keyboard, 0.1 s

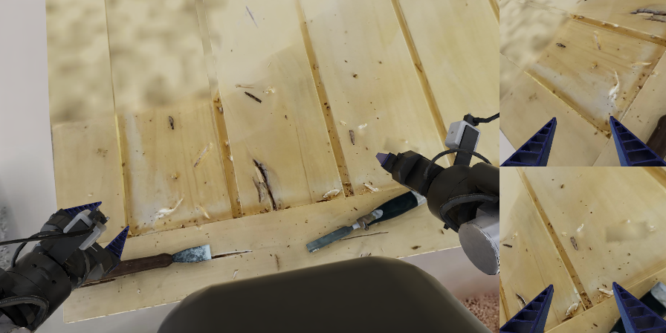R 269 699 251, -18 75 64, 86 44 -27, 68. L -247 704 149, 34 62 71, 73 30 -62, 64. Camera 805, 0 94 33, 100 0 0

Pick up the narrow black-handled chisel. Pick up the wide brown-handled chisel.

R> d3 f6 s12 k3 e4 j2 x12 L> d4 f6 s12 e5 j2 x13
